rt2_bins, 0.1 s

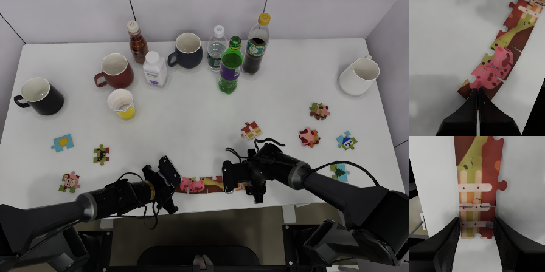R 169 -152 14, 0 1 -100, 100 6 0, 44. L 159 67 14, 27 -45 -85, -84 -55 2, 0. Camera -3 -2 848, 35 -3 -94, -2 -100 2

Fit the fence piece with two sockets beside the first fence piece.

0 128 128 128 128 128 128 171 128 128 128 128 128 128 255
